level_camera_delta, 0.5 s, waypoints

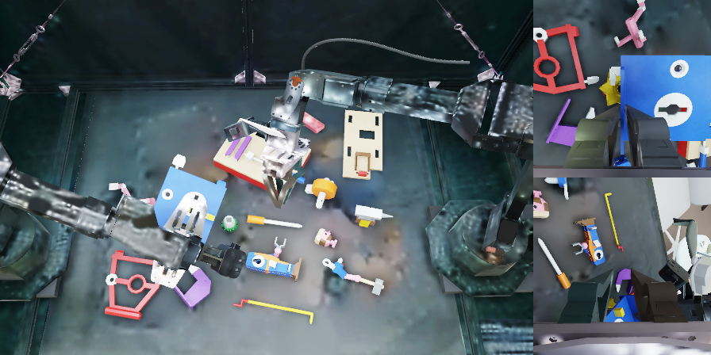R 30 766 346, -16 75 -64, -35 -65 -67, 20. L -157 846 305, -13 90 41, 35 -34 87, 4. Camera 961, 1 89 45, 100 -1 0

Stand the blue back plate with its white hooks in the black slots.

R500502500500500500498 L633481464528504445496
